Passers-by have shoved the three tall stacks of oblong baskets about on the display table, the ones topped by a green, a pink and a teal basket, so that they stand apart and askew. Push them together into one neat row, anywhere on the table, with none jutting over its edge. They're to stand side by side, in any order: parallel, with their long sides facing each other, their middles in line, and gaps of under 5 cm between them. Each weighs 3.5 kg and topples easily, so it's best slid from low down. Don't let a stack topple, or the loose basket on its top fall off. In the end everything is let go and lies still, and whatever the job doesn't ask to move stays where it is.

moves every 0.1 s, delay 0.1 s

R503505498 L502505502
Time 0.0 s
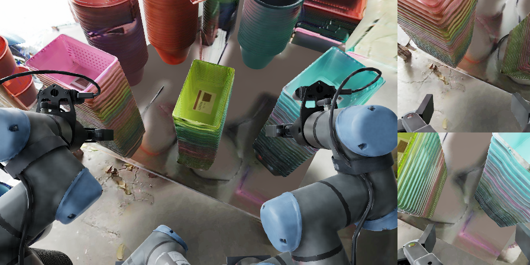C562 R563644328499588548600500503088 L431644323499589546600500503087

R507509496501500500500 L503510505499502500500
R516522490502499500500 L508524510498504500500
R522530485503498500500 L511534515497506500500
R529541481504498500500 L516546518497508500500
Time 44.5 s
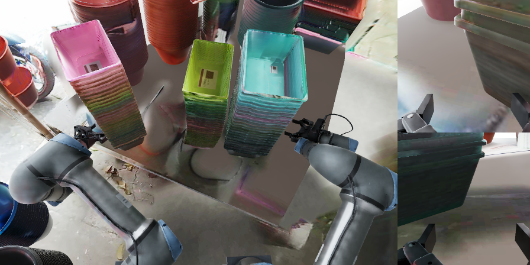C562 R622776408426536556560500580088 L374787413531545584594500466087

L505494505501503500500
L505494504
L505494505501503500500
L505494505
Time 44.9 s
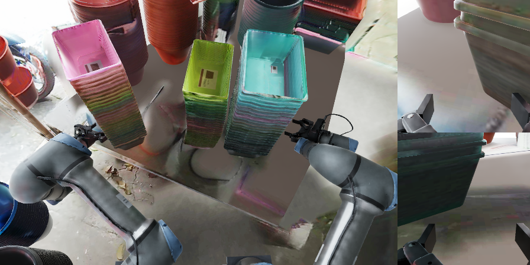C562 R622776408426536556560500580088 L375787413533545583593500464087

L505494505501503500500
L505494504
L505494505501503500500
L505493505
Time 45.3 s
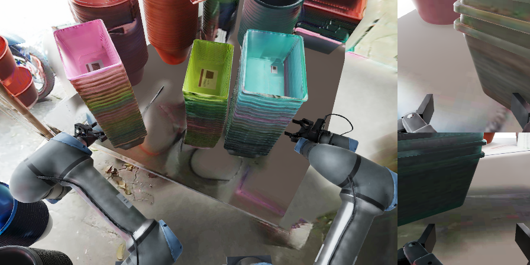C562 R622776408426536556560500580088 L376786414535545582592499461087

L506493505501503500500
L506493505501503500500
L506494505501503500500
L506494505501503500500
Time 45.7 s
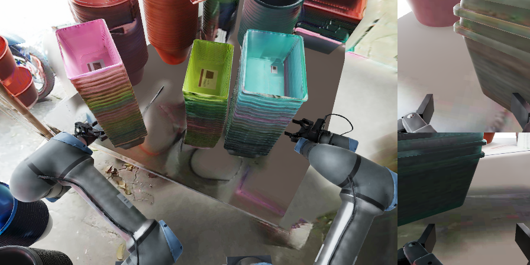C562 R622776408426536556560500580088 L377785415537544582591499459087

L505494505
L506494505500503500500
L506494506500503500500
L506494505501503500500
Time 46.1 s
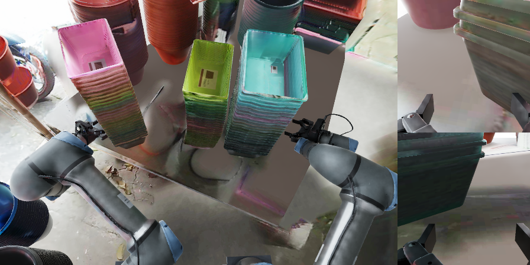C562 R622776408426536556560500580088 L378785416539545580590499457087

L505495504
L504496502
L503498502
L503498502
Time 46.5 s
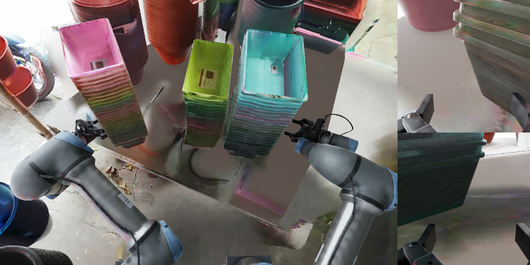C562 R622776408426536556560500580088 L379784417540544580589500455087

L503498502
L503499501
L503499501
L503499501
L503499501
L503499501
L503499501
L503499501
L503499501
L503498502
L504498503500502500500
L506497504
L507497504500503500500
L507496504
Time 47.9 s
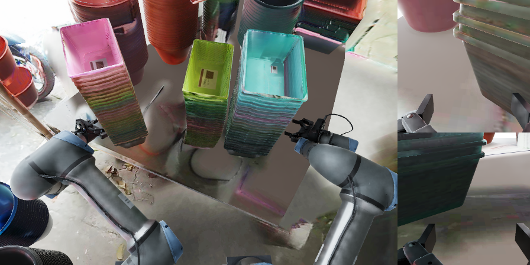C562 R622776408426536556560500580088 L379784418541544580589500454087

L500500500500500500500
L500500500
L497501498
hold
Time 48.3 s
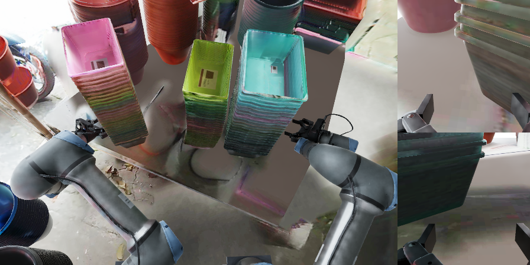C562 R622776408426536556560500580088 L379783418542544580589500454087

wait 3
L500499500
L501498501
L501497501
L501495501
L501494501
L501493502
L501494502
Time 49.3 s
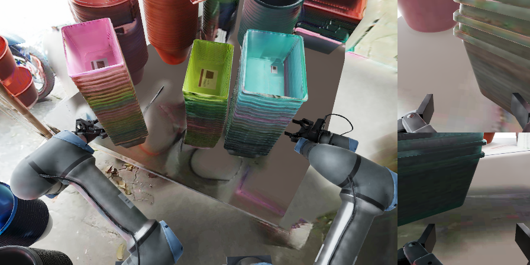C562 R622776408426536556560500580088 L380783418542544579589499454087

L500494502
L501494502
L501493502501501500500
L502492503
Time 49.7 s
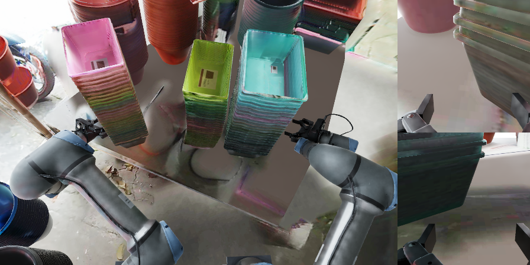C562 R622776408426536556560500580088 L380783418541545579589499454087

L503492503
L504492504501502500500
L504493505
L505493505501503500500
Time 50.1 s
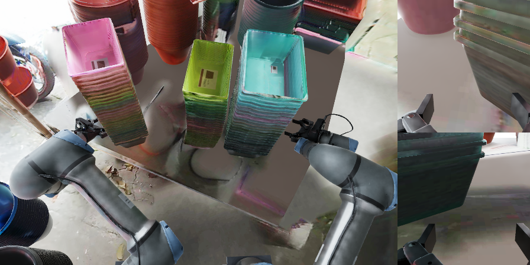C562 R622776408426536556560500580088 L380782418542544579588499453087

L506493506501503500500
L506494505501503500500
L507494506501503500500
L507494505501503500500
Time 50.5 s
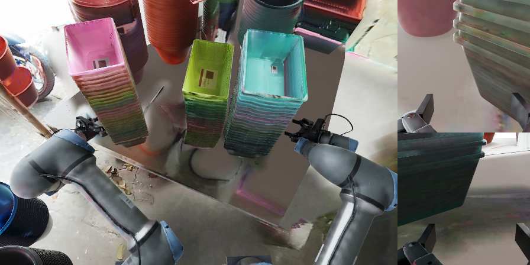C562 R622776408426536556560500580088 L381781419545544578587499451087

L507494506501503500500
L507494505501503499500
L507494505501503499500
L507494504
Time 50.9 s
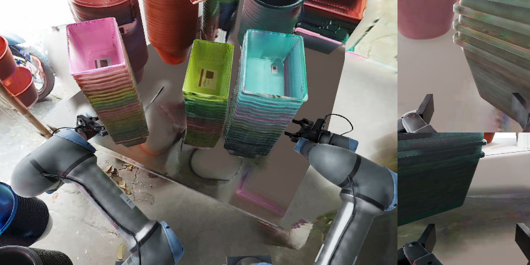C562 R622776408426536556560500580088 L382781420547544577586499448087

L507494505501502500500
L507494505501502500500
L506495505501503500500
L507495505501503500500
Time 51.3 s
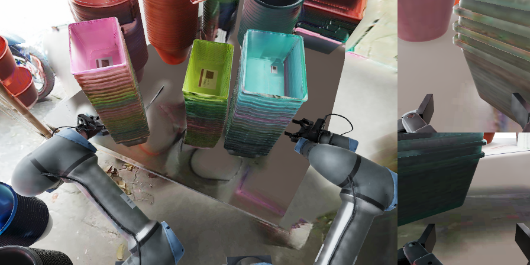C562 R622776408426536556560500580088 L384780421549543576585499447087

L507495505501503500500
L507495505
L507495505501503500500
L507495505
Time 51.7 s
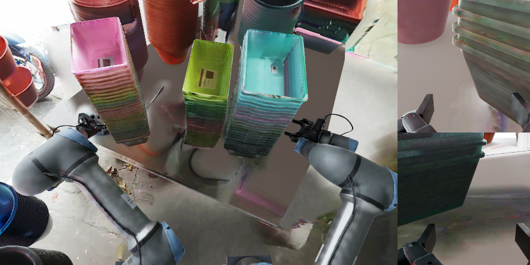C562 R622776408426536556560500580088 L385780422551543575583499444087

L507495504
L508495504501502500500
L508495504
L508495504501503500500
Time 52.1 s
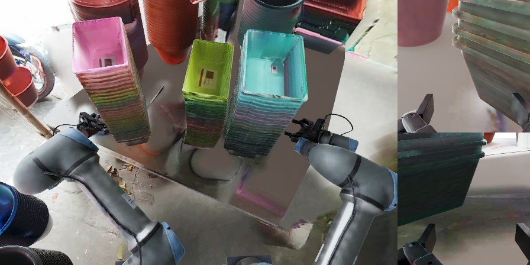C562 R622776408426536556560500580088 L387779423552543574582499443087

L500500500500500500500
L500500500
L496501499
L499501499
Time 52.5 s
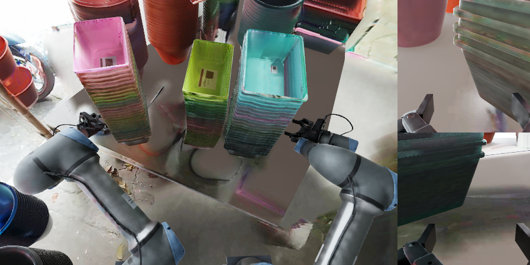C562 R622776408426536556560500580088 L387780423552543574582500443087

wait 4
L501504501
L502509501
L503518501
L505523501
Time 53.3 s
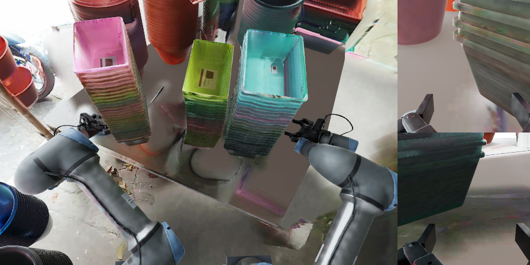C562 R622776408426536556560500580088 L387782423552543574582499443087

L506523502
L507520502
L505514501
L504509501
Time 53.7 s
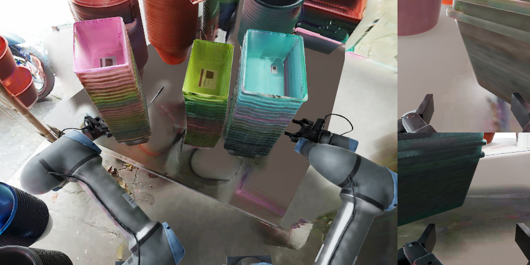C562 R622776408426536556560500580088 L389790423552543574582499443087

L503502501
L503499501
L502498501
L501496501
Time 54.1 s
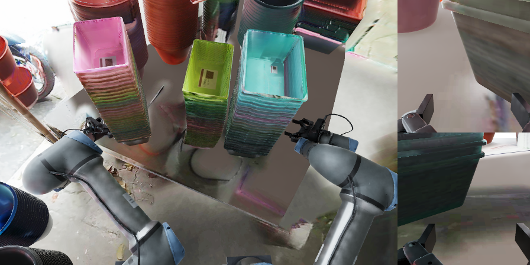C562 R622776408426536556560500580088 L390791423552543574582499443087

L501495502
L501494501
L501494501
L501494502
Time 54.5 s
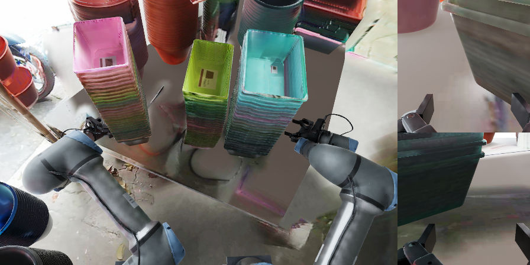C562 R622776408426536556560500580088 L390791423552543574582499443087

L502493502
L502493503
L503492503500502500500
L504492504
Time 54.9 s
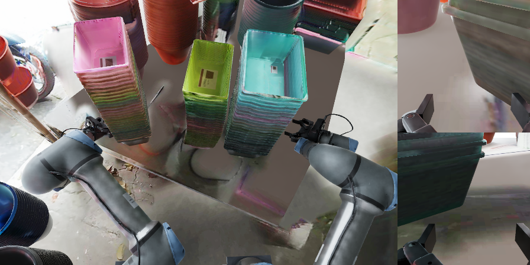C562 R622776408426536556560500580088 L390790423552543574582499443087

L504492504
L504493504
L504493504501502500500
L504493504
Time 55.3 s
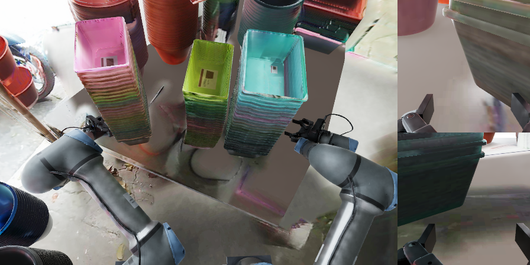C562 R622776408426536556560500580088 L391789423553544573581499442087

L505493504
L505492504501502500500
L505493503
L504493503
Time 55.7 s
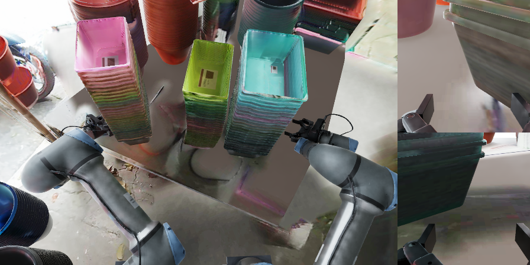C562 R622776408426536556560500580088 L391788424554543572580499440087

L504493504
L505493504501502500500
L505493504
L505493503
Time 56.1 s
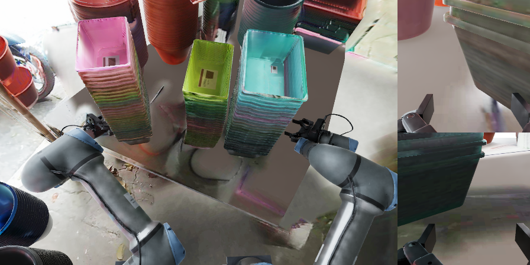C562 R622776408426536556560500580088 L392787424555543571579499439087

L505492504
L505493503501502500500
L505493504
L505493503
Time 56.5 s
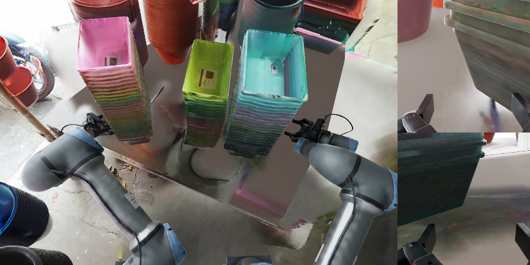C562 R622776408426536556560500580088 L393786425556543571579499438087

L505493504501502500500
L504493503
L505493504
L505493504
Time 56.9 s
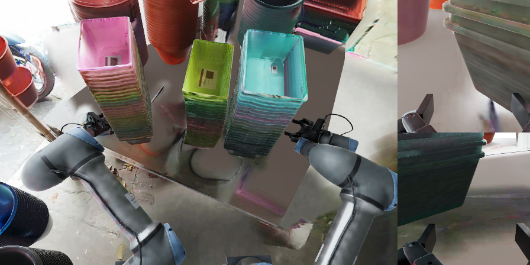C562 R622776408426536556560500580088 L394785425557543570577499437087

L505493504500502500500
L505494503
L505493503
L506493503
